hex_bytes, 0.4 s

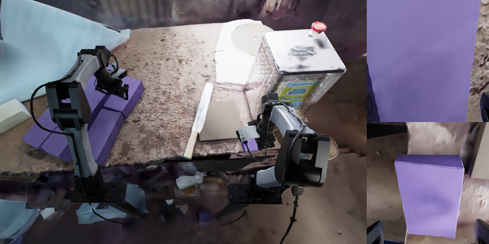R 311 829 380, 1 100 0, -21 0 98, 81. L -314 794 597, 14 99 3, 92 -12 -38, 97. Camera 885, 0 87 49, 100 1 0

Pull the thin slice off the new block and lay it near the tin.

9818124D780B818B4929D4C77CD757691805748000
